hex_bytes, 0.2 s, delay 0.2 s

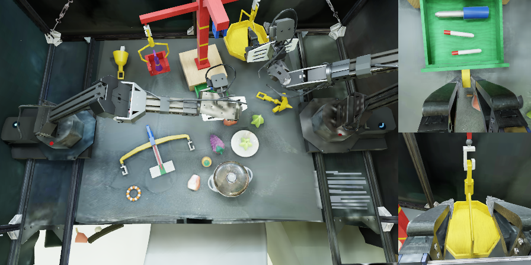R 179 594 521, -29 13 95, 96 0 29, 46. L 66 795 330, -12 90 42, 96 -1 29, 12. Camera 828, 0 96 29, 100 0 0

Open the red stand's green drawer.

80080080080080080048E7ED8097FF7F77FF80193B
